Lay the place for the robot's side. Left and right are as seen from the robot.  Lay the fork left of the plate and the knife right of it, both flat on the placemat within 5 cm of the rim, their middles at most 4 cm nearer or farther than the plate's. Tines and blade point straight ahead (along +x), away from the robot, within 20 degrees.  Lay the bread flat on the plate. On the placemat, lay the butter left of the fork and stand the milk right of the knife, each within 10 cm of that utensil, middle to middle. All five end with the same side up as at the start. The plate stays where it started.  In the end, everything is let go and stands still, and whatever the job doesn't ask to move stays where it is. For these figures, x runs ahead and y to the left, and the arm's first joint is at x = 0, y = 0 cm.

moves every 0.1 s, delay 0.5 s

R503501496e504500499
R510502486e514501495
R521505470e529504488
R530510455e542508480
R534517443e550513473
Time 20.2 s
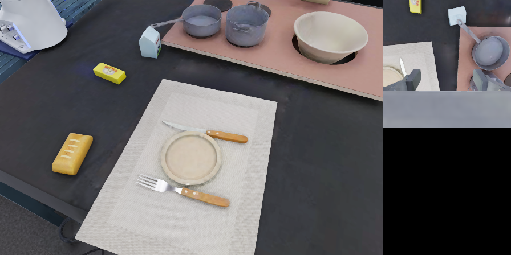C555 R486558389501600500461501408080e383452423

R534523433e553520467
R532529426500500501500e552527460
R527535421e549534455
R520541420e543540453
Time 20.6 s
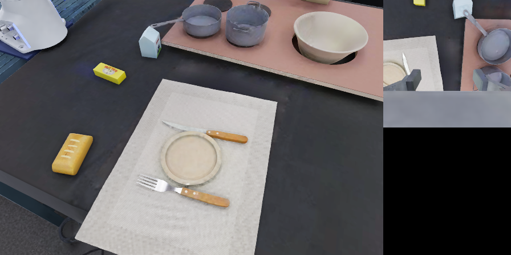C555 R491559380501600500461501408080e390454420

R511545422e534543453
R504545426e526545455
R499543436500501500500e519543460
R496537449e512538468
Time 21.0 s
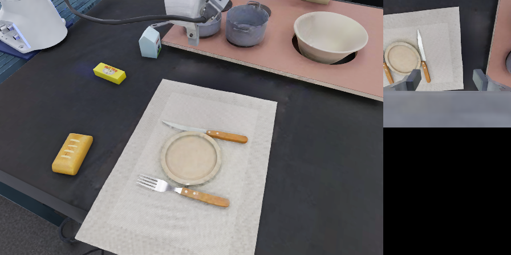C555 R504571351500600500461500408080e411463405

R495528464e507529477
R498515479e503517487
R501503493e501506495
R503498500
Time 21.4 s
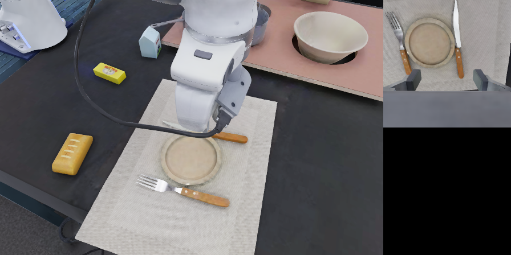C555 R506590318500600500460500408080e424480387

R501498501
hold
hold
R501505492500498500461
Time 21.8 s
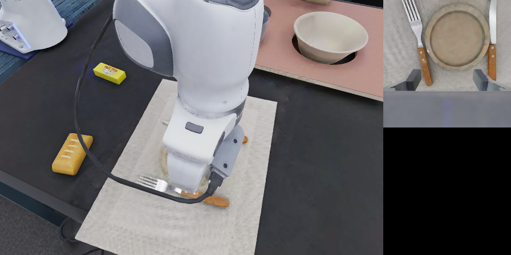C555 R504601305500600500460500408080e427491378

R503511484500496500461
R504517478501496500476
R505516480501496500494
R504508488
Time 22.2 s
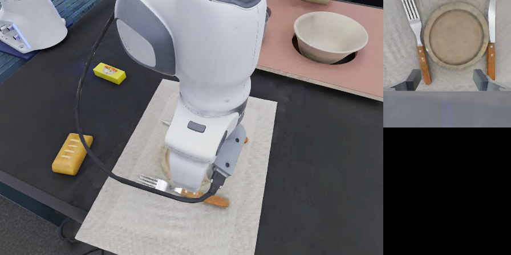C555 R504601305500600500460500408080e428492377

R504505491500498500500
R503506491
R503508489500498500500
R502507491
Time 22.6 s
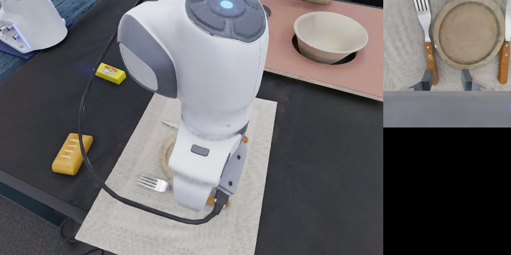C555 R505606299500600500465500406042e429497374

R502503496
R502502497500498500500
R502504496
R502505494500498500500
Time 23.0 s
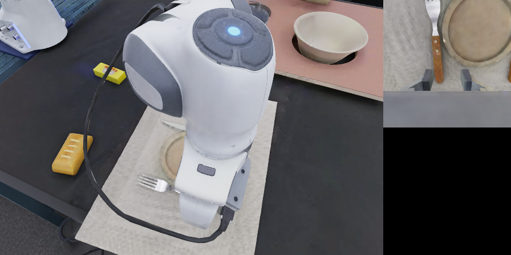C555 R506609294499600500467500406041e430503371

R502505493
R502503495500498499500
R501501498
hold
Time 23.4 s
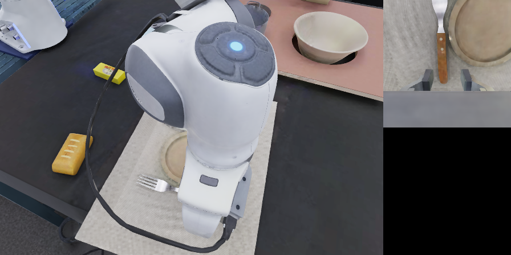C555 R506610292499600500469500405041e430506370

hold
hold
R501506500
R500510500
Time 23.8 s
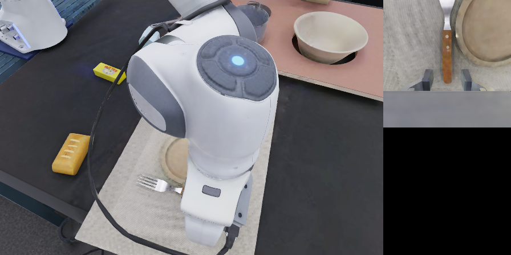C555 R507612290500600500471500404041e431509369

R501512500
R501509499
R501506499
R501507499
R501505499
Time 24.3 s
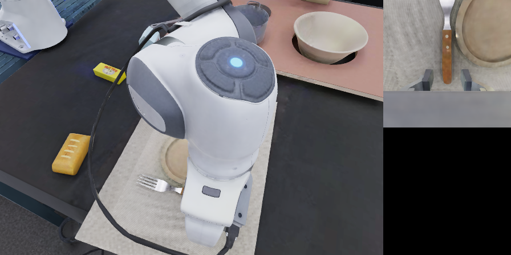C555 R507613290500600500472500404041e430510369

R501505499
R501504499
R501504499500500500460
R501502499500500500460
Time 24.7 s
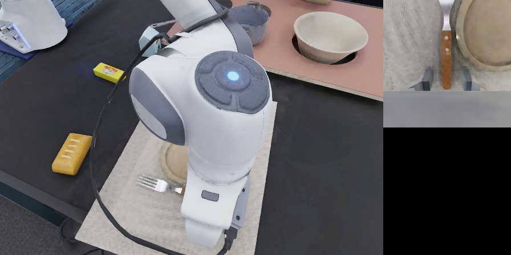C555 R507617291500600500472500404041e431512368

R501500499500500500474
R501500499500500500484
R500500499500500500484
R500501500500500500484
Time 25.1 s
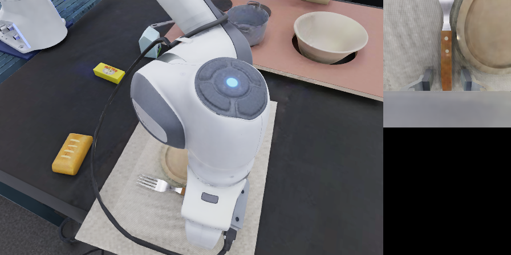C555 R507619291500600500472500404034e431513368

R500501500
hold
hold
hold
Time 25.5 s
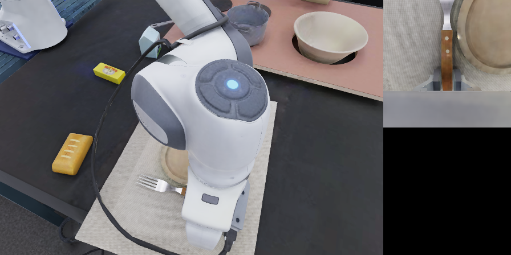C555 R507619290500600500472500404016e431513368

R500490501500498500490
R500480502500496500490
R495473512500491501490
R491474521500487501490
R489480525500487500490
R489482523500489499490
R492490513500471500490
R496497504500452500490
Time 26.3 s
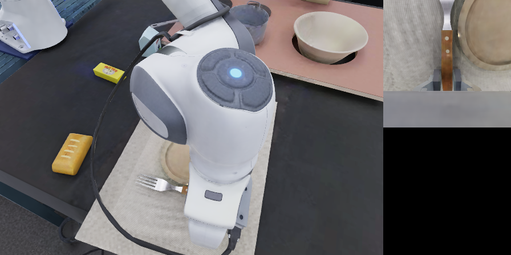C555 R507614291500600500477500403016e430510369

R499502498501448499490
R498502498501447499490
R500500500500447500490
R501500501500448500490
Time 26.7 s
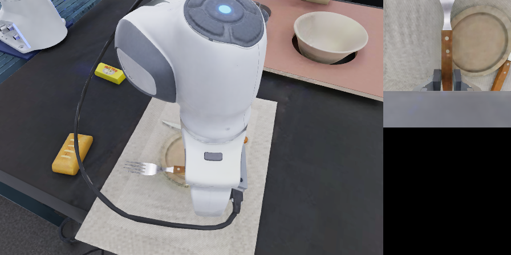C555 R504605300499600500502500400016e427497372

R500501501501448500490
R499500499501448500490
R495497509501463500490
R493495520501479500490
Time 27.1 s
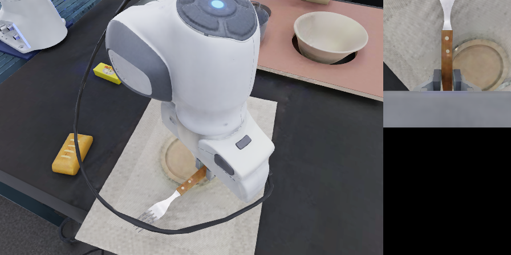C555 R503605300500600500573500432016e422496369

R490496527500482500490
R489499525499482499490
R488504523500482499490
R489505523500481500490
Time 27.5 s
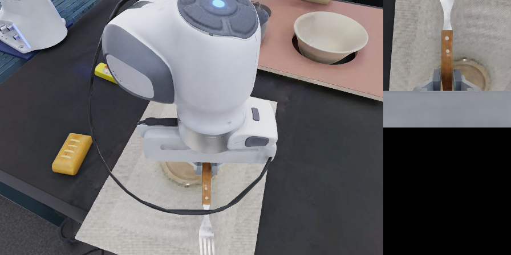C555 R503605300500600500600501502016e418497365

R490503524500481500490
R490503524500482500490
R489504523500482499490
R489505523500482499490
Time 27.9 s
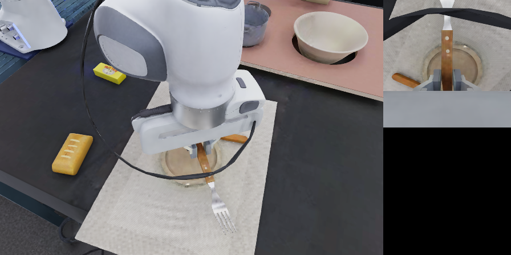C555 R499604310500600500595500531016e414491367

R490505524500482500490
R489504524500482500490
R490504523500482500490
R489504523500482500490
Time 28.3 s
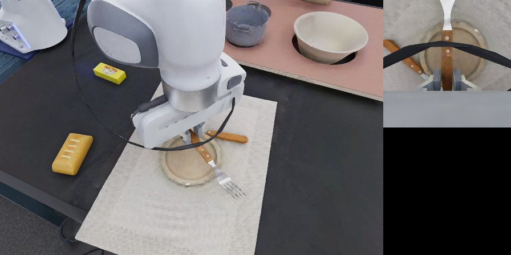C555 R496606319499600500582500557016e411486368

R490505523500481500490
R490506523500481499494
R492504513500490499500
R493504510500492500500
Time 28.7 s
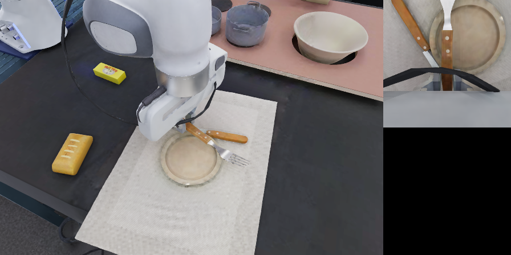C555 R492608329500600500563500578016e408483369

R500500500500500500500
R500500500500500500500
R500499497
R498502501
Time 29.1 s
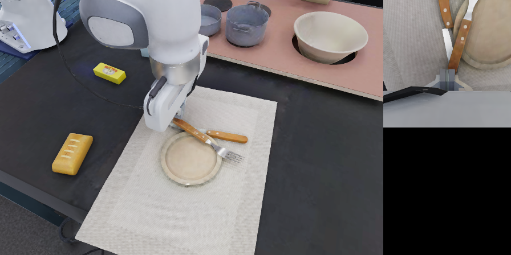C555 R489611338500600500540500591000e406481370

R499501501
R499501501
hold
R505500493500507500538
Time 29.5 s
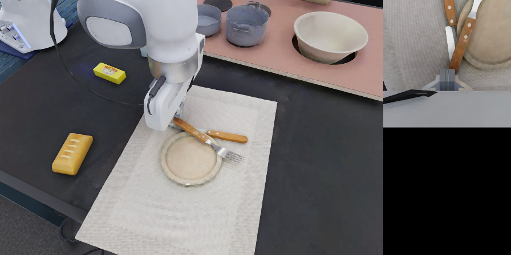C555 R489611338500600500536500593000e405481370

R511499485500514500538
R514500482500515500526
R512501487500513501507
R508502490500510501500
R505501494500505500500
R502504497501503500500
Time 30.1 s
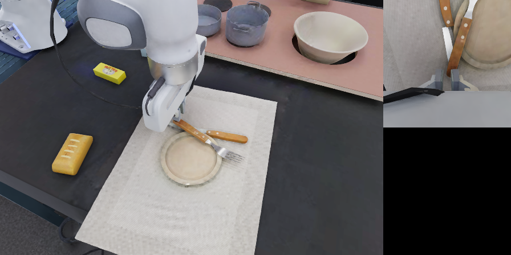C555 R489611336500600500543500590021e406482369

R501507500501503500500
R502508498500503500500
R503507498500503500500
R501507499
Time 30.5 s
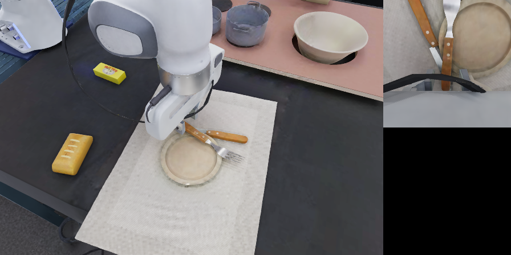C555 R494611330500600499558501582037e409485368

R500507500
R500506500
R501503500499500500463
R501501499499500500463
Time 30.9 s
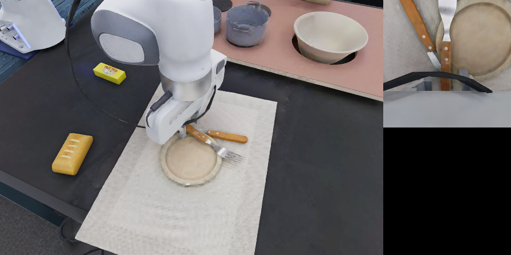C555 R494613330500600500561500579037e410487367

R500500499500500500478
R500500499500500500484
R500500500500500500484
R500500500500500500484
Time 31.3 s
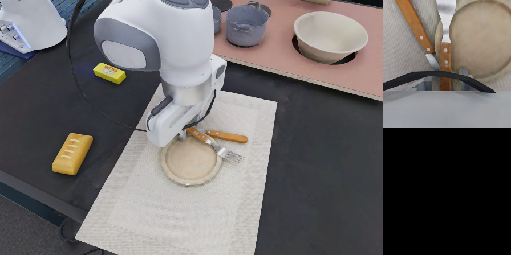C555 R494616330500600500562500579029e411488367

hold
R500490502500496500490
R499480504500493500490
R495481513500489500490
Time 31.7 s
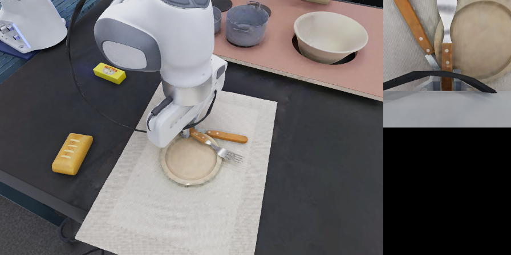C555 R494616329500600500562500579016e411488367

R492490520501485500490
R492502524501484500490
R493503520500484500490
R495501511499491500490
R496504508500492499490
R497508506500489500490
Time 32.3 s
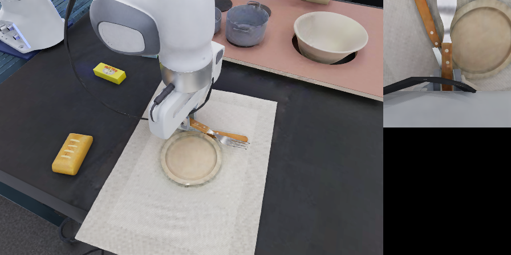C555 R494610333500600499550501586016e409484369

R497509507500490500490
R499508503500494500490
R499506500500496500490
R499508500500497500490
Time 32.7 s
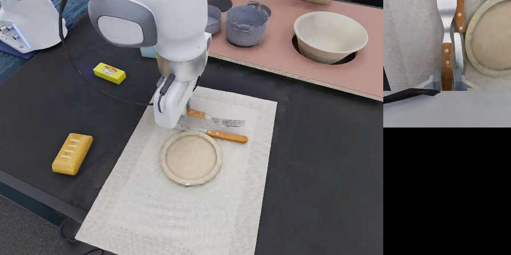C555 R492611340500600500533500595016e407482370

R500507499500498499490
R501506500
R501506499
R501505499
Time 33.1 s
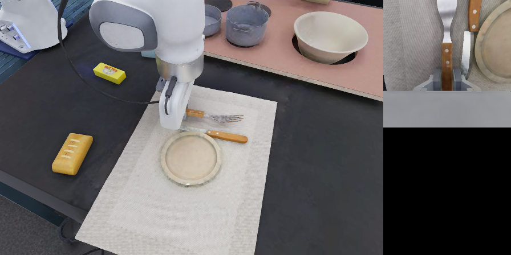C555 R491615342500600500521500598016e407484368

R501503499
hold
hold
hold
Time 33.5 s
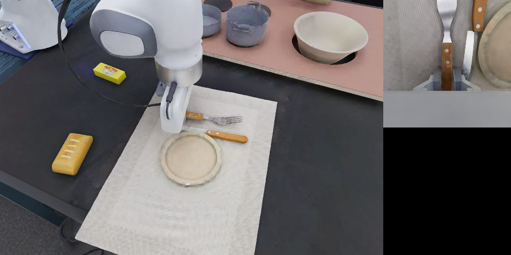C555 R491617342500600500518499598016e408485367

R500500500499500500514
R500500500499500500509
R499500500500500500505
hold
hold
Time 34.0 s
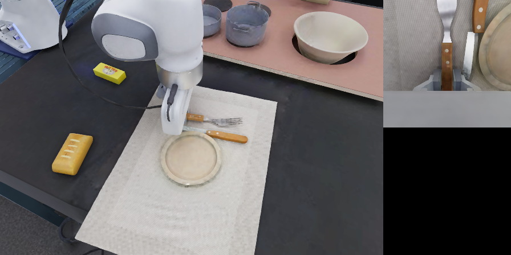C555 R491619342500600500518500598016e408486367

hold
R503489500
R505478498
R516469490500501501500
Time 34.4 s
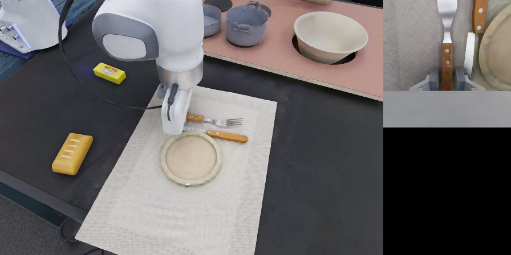C555 R491619342500600500518500598024e408486367

R526470485
R530480483501502501500
R526490485
R522501487500501500500
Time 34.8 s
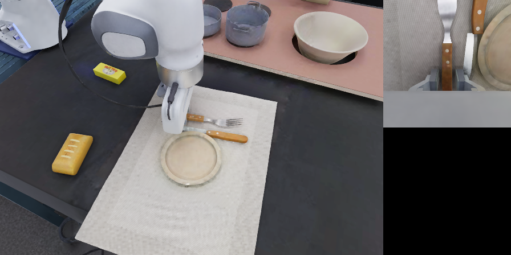C555 R492616341501600500518500598024e408486367

R522506487500502500500
R521511487
R520511487
R513508491
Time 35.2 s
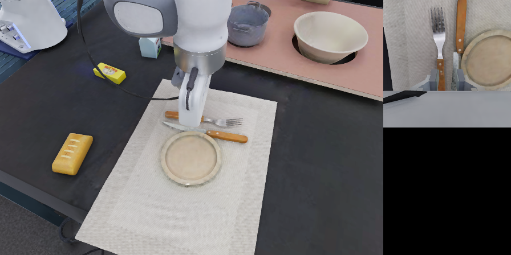C555 R502605336500600500521500598024e409485369

R510506493500501500500
R509505494
R509507493500502500500
R508506495
